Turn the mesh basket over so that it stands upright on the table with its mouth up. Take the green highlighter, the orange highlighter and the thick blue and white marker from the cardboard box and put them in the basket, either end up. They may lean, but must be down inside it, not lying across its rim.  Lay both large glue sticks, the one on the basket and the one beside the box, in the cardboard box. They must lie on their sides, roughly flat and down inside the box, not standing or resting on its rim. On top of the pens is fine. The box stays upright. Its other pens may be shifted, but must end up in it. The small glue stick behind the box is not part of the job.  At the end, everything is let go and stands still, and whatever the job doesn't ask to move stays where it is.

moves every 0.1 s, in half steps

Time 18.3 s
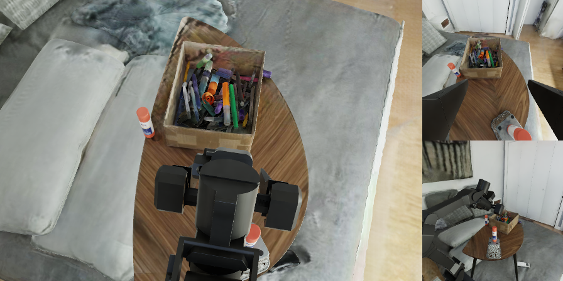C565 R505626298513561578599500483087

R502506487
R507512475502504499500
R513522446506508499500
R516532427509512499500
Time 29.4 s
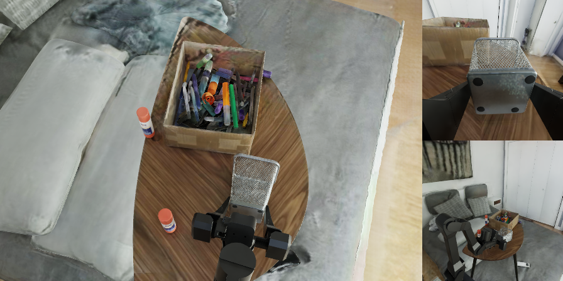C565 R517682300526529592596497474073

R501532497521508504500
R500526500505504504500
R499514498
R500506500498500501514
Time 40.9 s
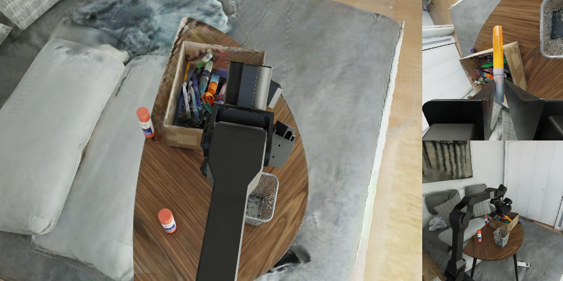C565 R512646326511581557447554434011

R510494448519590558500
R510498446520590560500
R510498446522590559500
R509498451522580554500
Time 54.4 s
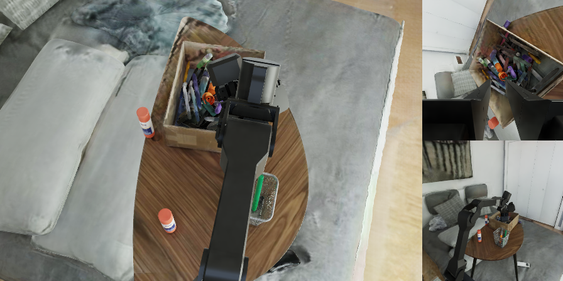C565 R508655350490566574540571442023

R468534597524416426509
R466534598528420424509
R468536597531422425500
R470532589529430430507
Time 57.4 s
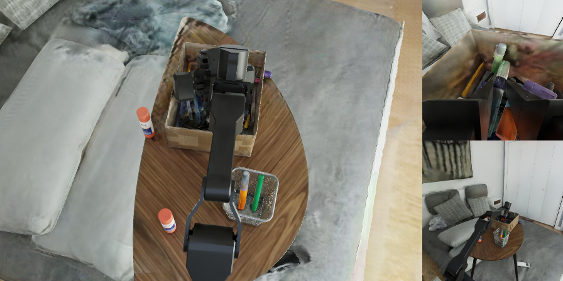C565 R495683383472559576596513524014

R502504499500500500495
R502504499498500501504
R502504499
hold
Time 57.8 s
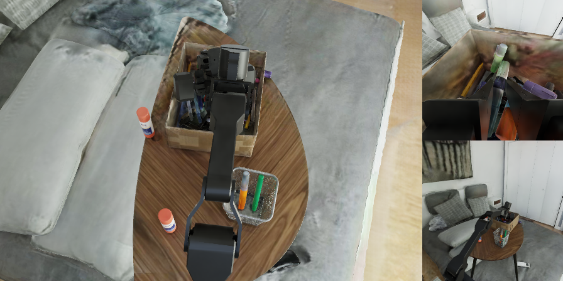C565 R495683382472559576596514524014

hold
hold
R498494501
R497490502
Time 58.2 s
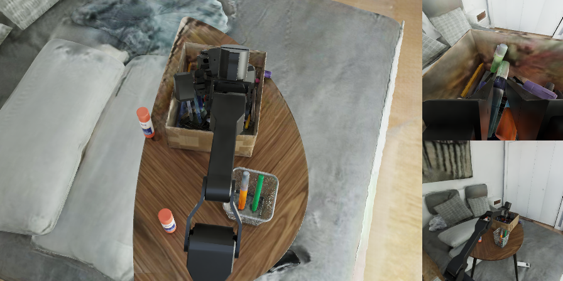C565 R496683382473559576596514524014

R493478504504500500500
R491464505509498499500
R487434498505506509500
R486412492501514518500
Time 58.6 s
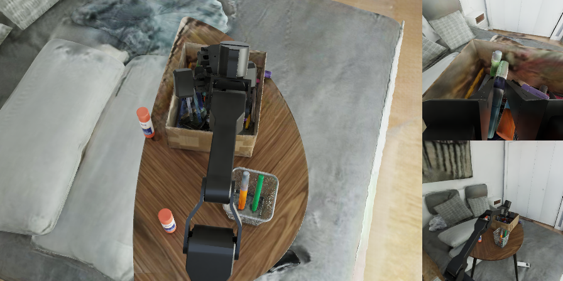C565 R496677382474558577597516521014

R489402469485532538500
R499404450471548554500
R511428427457566566500
R522446414451576572500
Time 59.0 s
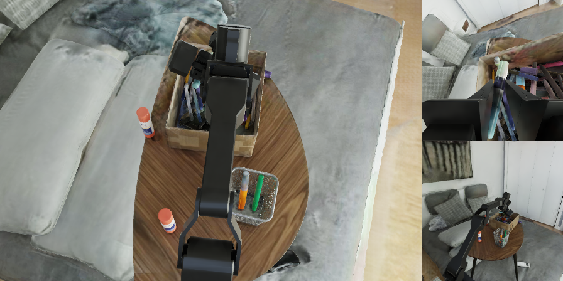C565 R497661371480566572584550477014

R527462406457584571500
R529468402464588569500
R529470402471592565500
R531470401471594563500
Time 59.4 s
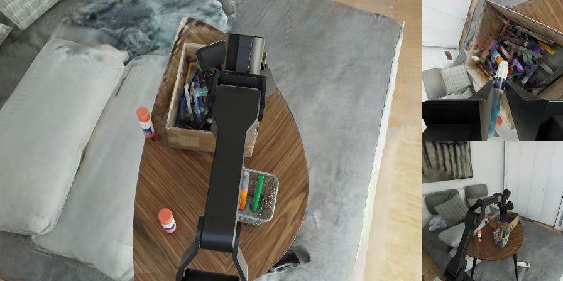C565 R504656351490577563523563426014

R529476402475598561500
R530482400478600559500
R529492398481602555500
R527500395481604552500
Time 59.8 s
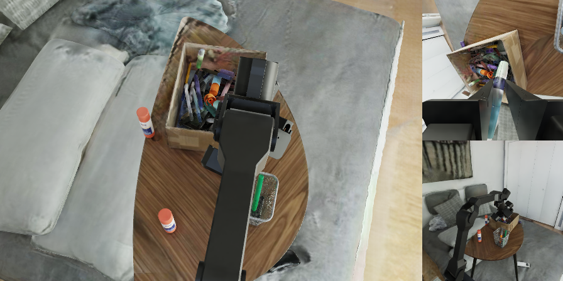C565 R511654331500585552445544429014

R526506393486606547500
R526510393489608545500
R522510402492600539500
R520508410494592533500
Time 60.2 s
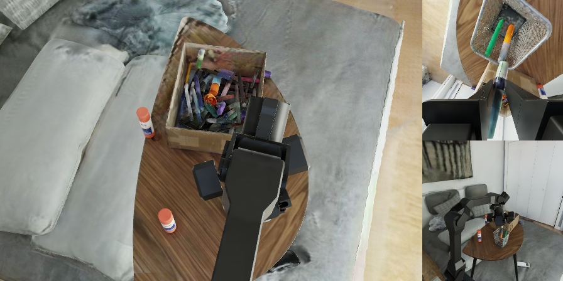C565 R516657309509591541403516485014

R513502437497566523500
R508500461499544514500
R503496485501518506500
R499494498501506502500
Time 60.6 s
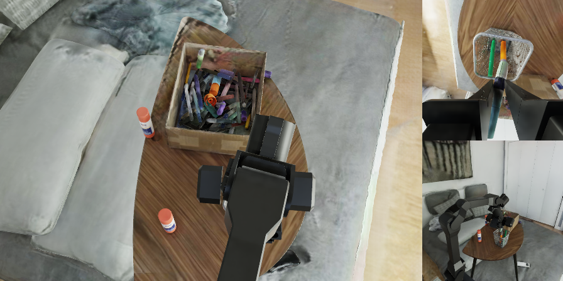C565 R518658302512593536401508512014

R497492502
R498492504
R496492505
R495492503
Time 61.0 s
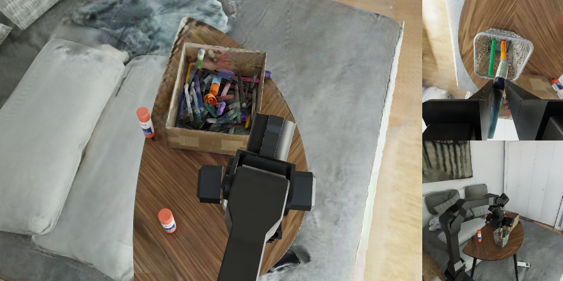C565 R518658302512593535401508512014

R497494502
hold
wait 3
R502510499
R500520500497496499500
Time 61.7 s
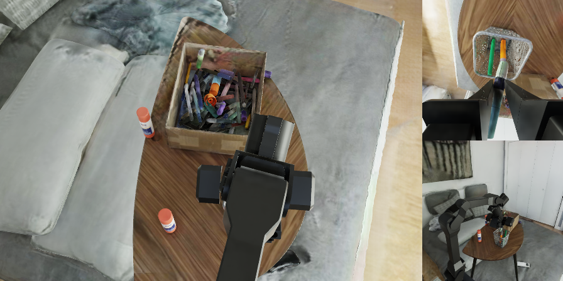C565 R518658302512593536401508511014

R501544497493492500500
R501560495490490499500
R501574495490490499500
R501576495490490499500
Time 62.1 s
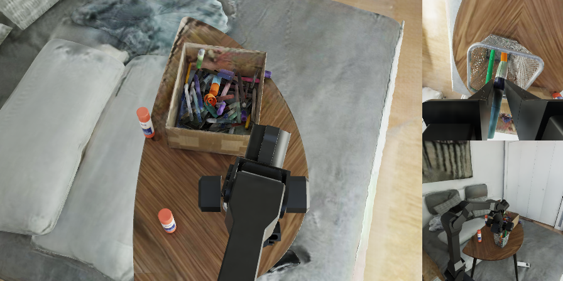C565 R518670301510594531401510504014

R502564496493492500500
R501550497496494500500
R499532498
R499520498
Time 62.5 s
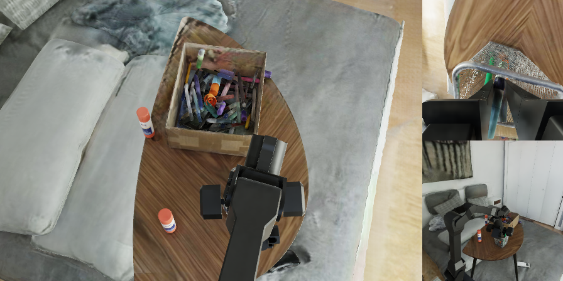C565 R519679301510595529400510501014

R500508500500500500514
R500502500500500500514
R500500500498500501509
hold
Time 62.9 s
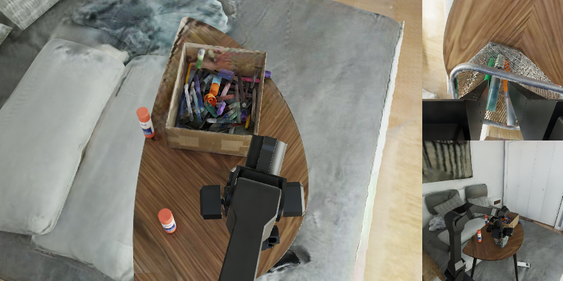C565 R519679301509595529400510501027

hold
hold
hold
R500486496
R499470494
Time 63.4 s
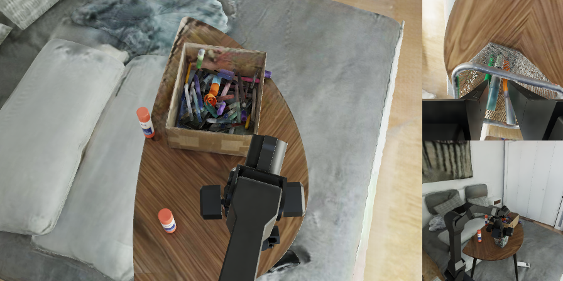C565 R518678300509595528400509500027

R488448486506500499500
R475434480512500498500
R446440466529496497511
R423454454542494497511
